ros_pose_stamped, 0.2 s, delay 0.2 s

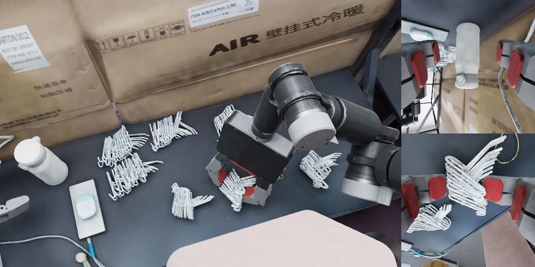R 276 -109 25, -12 16 -98, -79 -61 0, 31. L 422 402 94, 37 -76 -54, 90 44 0, 106. Camera 82 36 897, 38 -11 -92, -29 -96 0
right_pose: {position: {x: 0.2757, y: -0.1089, z: 0.0249}, orientation: {x: -0.893, y: 0.438, z: 0.092, w: 0.047}}
right_gripper: {position: 0.0309}
left_pose: {position: {x: 0.4215, y: 0.4016, z: 0.0940}, orientation: {x: 0.462, y: 0.745, z: -0.254, w: 0.408}}
left_gripper: {position: 0.1060}

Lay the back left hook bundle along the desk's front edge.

right_pose: {position: {x: 0.2754, y: -0.1080, z: 0.0215}, orientation: {x: -0.892, y: 0.440, z: 0.092, w: 0.047}}
right_gripper: {position: 0.0626}
left_pose: {position: {x: 0.4216, y: 0.4017, z: 0.0940}, orientation: {x: 0.463, y: 0.745, z: -0.254, w: 0.408}}
